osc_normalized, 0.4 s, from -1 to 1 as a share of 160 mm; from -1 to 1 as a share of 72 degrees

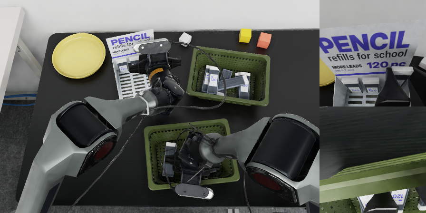R 186 -62 16, 7 -2 -100, 15 99 -1, 48. L 497 42 144, 89 19 -42, 17 -98 -9, 31. Camera -3 0 847, 42 2 -91, -2 -100 -4

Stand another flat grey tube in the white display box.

[0.000, 0.000, 0.000, 0.000, 0.000, 0.000, 0.03, 0.001, 0.003, -0.017, 0.000, 0.000, 0.000, 0.60]
